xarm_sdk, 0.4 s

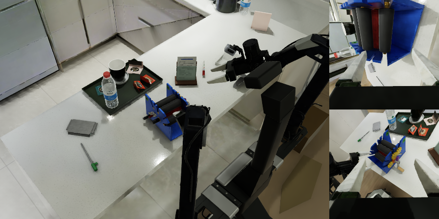R 324 -148 271, 68 61 -41, 55 -79 -27, 98. L 317 38 118, 73 -26 -64, -66 0 -75, 90. Camera -235 649 1148, 48 -45 -75, -69 -73 0
right.set_servo_cartesian([324.5, -148.1, 270.9, -146.3, -60.7, 4.9])
right.set_gripper_position(842)
left.set_servo_cartesian([316.8, 38.4, 118.3, -130.2, -9.7, -101.7])
left.set_gripper_position(772)

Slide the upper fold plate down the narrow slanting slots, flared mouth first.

right.set_servo_cartesian([324.5, -148.2, 270.8, -146.4, -60.8, 5.0])
right.set_gripper_position(850)
left.set_servo_cartesian([290.4, 89.2, 114.0, -125.1, -17.7, -91.7])
left.set_gripper_position(850)
